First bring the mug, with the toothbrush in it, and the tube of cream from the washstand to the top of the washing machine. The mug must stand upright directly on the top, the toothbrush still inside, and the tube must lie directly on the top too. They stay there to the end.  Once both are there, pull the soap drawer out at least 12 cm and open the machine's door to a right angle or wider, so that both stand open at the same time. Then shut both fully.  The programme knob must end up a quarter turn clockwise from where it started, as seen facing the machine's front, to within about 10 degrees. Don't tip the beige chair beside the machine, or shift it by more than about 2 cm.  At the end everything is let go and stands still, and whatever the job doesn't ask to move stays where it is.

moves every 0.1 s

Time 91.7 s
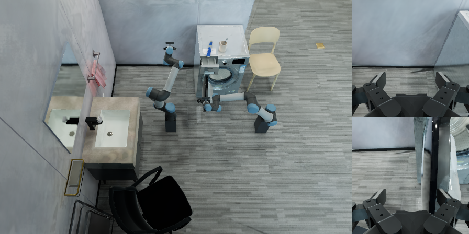C559 R580999719487558580599510509085 L486999827500564576600500500085

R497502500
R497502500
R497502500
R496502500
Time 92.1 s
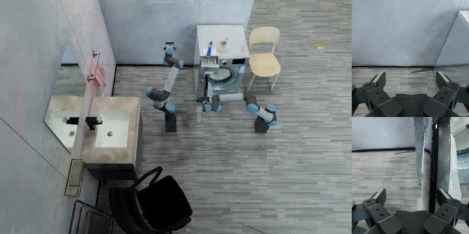C559 R579999719487558580599511508085 L486999827500564576600500500085

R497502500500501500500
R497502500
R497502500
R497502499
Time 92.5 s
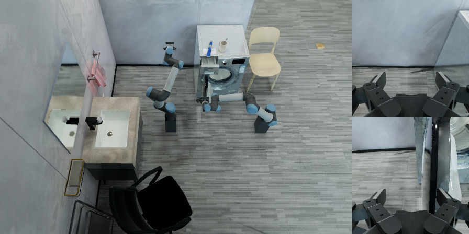C559 R578999719488558581599511507085 L486999827500564576600500500085

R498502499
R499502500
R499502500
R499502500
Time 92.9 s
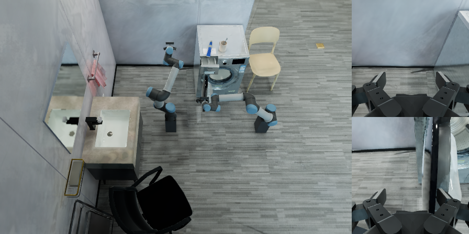C559 R577999719488558581599511507085 L486999827500564576600500500085

hold
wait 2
R506502501
R512502502
R517502503
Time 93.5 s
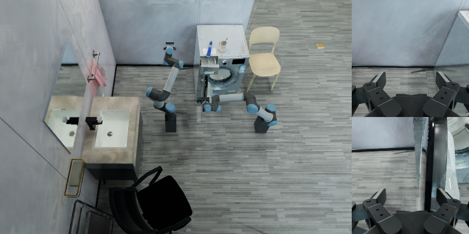C559 R580999719488558581599510507085 L486999827500564576600500500085

R517500503
R517500504500499499500
R517500504
R517500504
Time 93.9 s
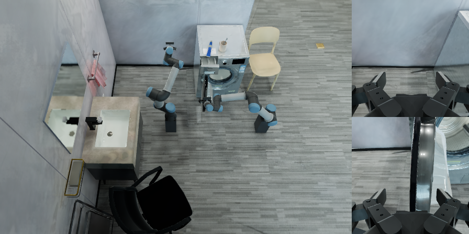C559 R586999720488558580599509508085 L486999827500564576600500500085

R516499503
R516499503
R516499504500500499500
R517500504
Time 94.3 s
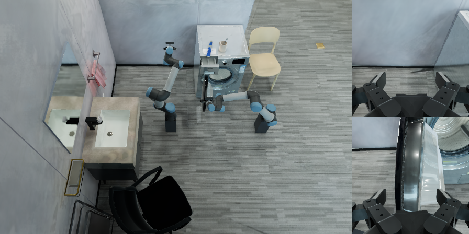C559 R591999721488558581599508509085 L486999827500564576600500500085

R517499504
R518500504
R518499504500500499500
R518500504
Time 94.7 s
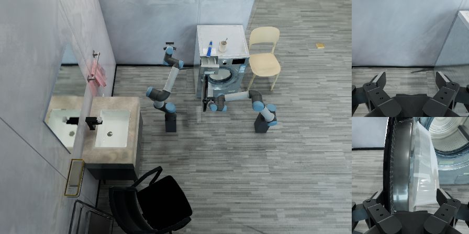C559 R597999721489558581599507509085 L486999827500564576600500500085

R516499503
R516499503500499499500
R517497503500499498500
R518497503500499497500
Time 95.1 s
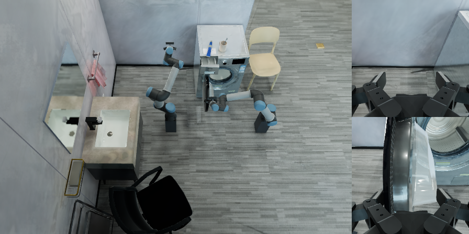C559 R602999722489558581599505510085 L486999827500564576600500500085

R518497502
R518497502500499498500
R518497502500499497500
R518497503500499497500
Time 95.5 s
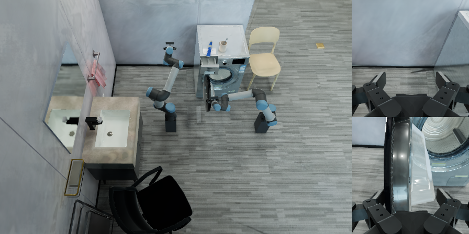C559 R608999722490558581599502511085 L486999827500564576600500500085

R516498502500499498500
R517498503500499498500
R517497504500499497500
R518497505500499497500
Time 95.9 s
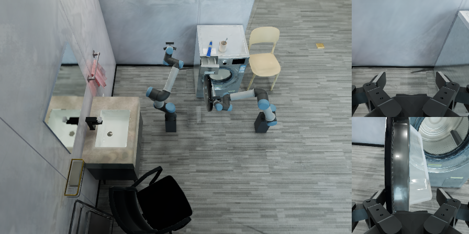C559 R614999723491559581599498512085 L486999827500564576600500500085

R518497504
R518498504500499498500
R518497504500499497500
R518498504501499497500
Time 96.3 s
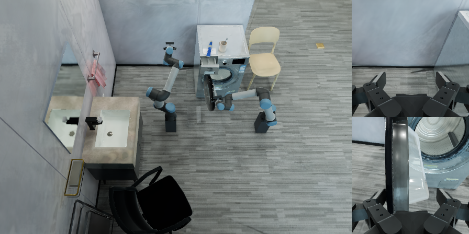C559 R620999724492559581599495513085 L486999827500564576600500500085

R516498504501499498500
R516498505501499498500
R516497506500499498500
R518497506500499497500
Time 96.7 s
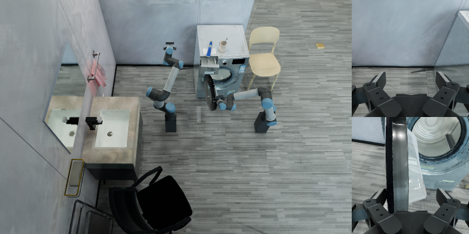C559 R625999726493558581599492515085 L486999827500564576600500500085

R518497506
R518498506501499497500
R517498506
R517498506501499497500
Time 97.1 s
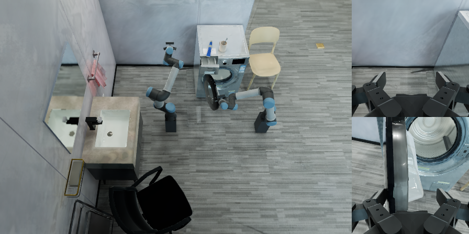C559 R631999727494558581598488516085 L486999827500564576600500500085

R516497506
R516497506501499498500
R516497507501499498500
R517498508502499497500
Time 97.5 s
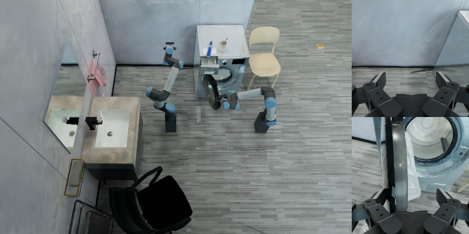C559 R636999729494557582597485517085 L486999827500564576600500500085

R517498509501499497500
R517498508
R517497508501499498500
R517497508
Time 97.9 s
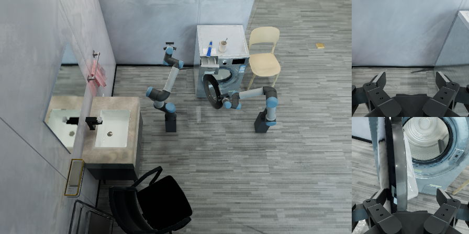C559 R642999732495556583597482518085 L486999827500564576600500500085

R515498507502499498500
R515498508501499498500
R515498508502499497500
R516497510
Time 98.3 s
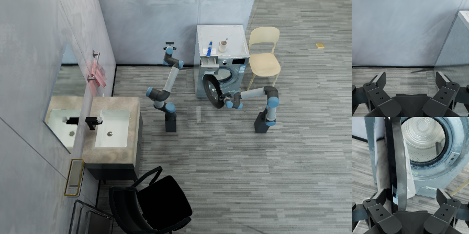C559 R647999734496555584596478519085 L486999827500564576600500500085

R515498510502499498500
R516498510
R516498509501499497500
R516498509501500498500
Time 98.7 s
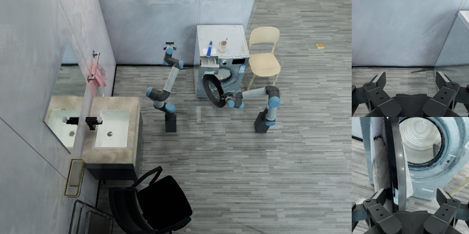C559 R652999737497554584595476519085 L486999827500564576600500500085

R514498509502499498500
R514498510502499498500
R514498510502499498500
R515498511501499498500
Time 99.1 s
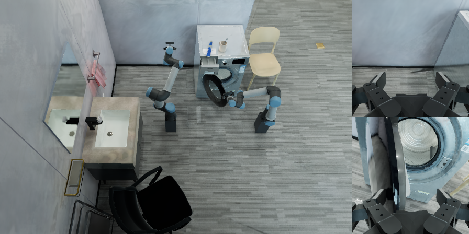C559 R656999740497552585594472520085 L486999827500564576600500500085

R515498511502499498500
R515498511
R515498511502500498500
R515498511502499498500
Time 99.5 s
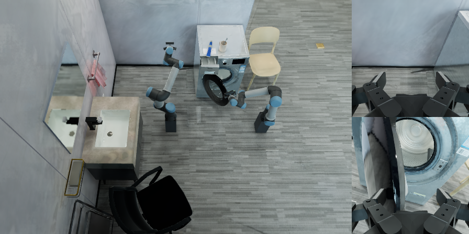C559 R661999744497550586593470520085 L486999827500564576600500500085

R514498510502499498500
R513499510502499498500
R513499511
R514499512502499498500
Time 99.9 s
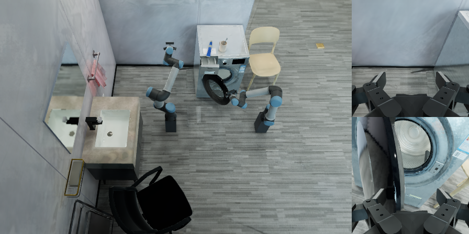C559 R665999748498548587592467521085 L486999827500564576600500500085

R514498513
R514498512502499498500
R513498512502499498500
R513499512502499498500
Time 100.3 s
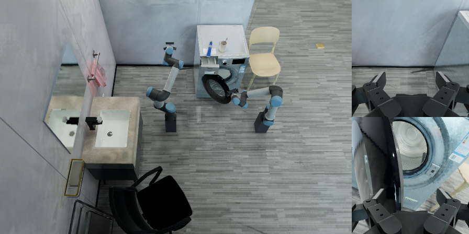C559 R670999752498546589591464521085 L486999827500564576600500500085

R512499511502499498500
R512498512
R512498512502499498500
R512498514502499499500
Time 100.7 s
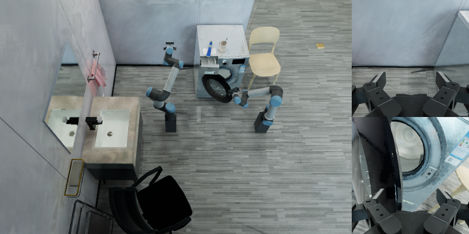C559 R673999756498544590590461522085 L486999827500564576600500500085

R512499513503499498500
R512499513503499498500
R512500513502499498500
R512500513502499498500
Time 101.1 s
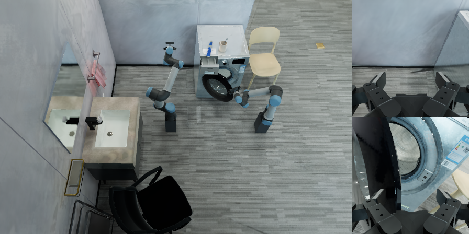C559 R677999761497542591588459522085 L486999827500564576600500500085

R511500512
R510500512502499499500
R510500513502499499500
R510500514503499498500
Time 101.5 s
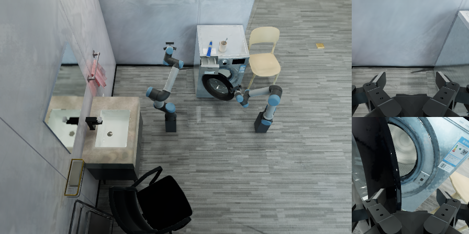C559 R681999765497539592588457521085 L486999827500564576600500500085

R510500515503499498500
R510501515502499498500
R510501515502499499500
R510500514502499498500
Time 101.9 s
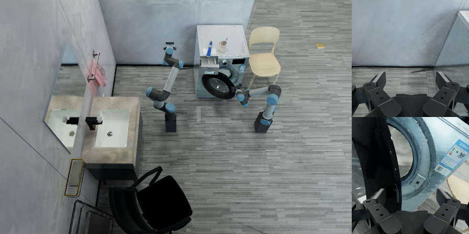C559 R684999771497536593586454521085 L486999827500564576600500500085

R509500512
R508500512502499498500
R508501513
R508501515503499499500
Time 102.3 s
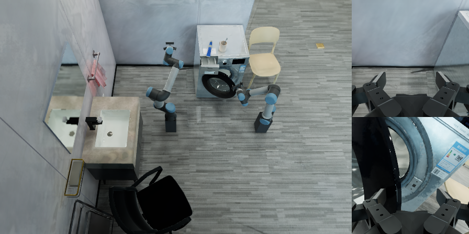C559 R687999775496534594585452521085 L486999827500564576600500500085

R508501515503499499500
R508500515503499499500
R508500515502499499500
R508500515502499499500
